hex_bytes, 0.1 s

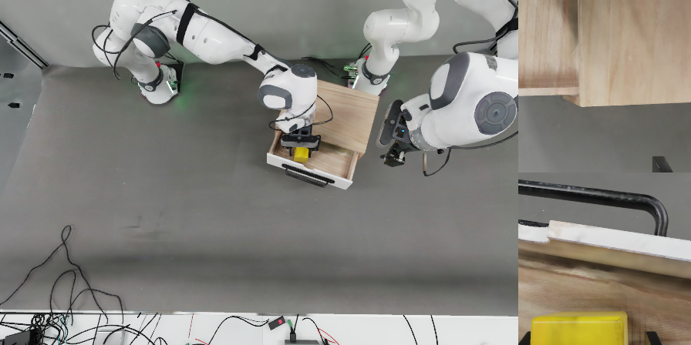R 124 893 401, 5 95 -32, -98 10 16, 67. L 372 706 348, -5 95 32, 34 -28 90, 83. Camera 1040, -4 94 34, 100 4 0

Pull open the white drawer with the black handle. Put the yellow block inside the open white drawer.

82E7EB77180080080030980080080080080080000C
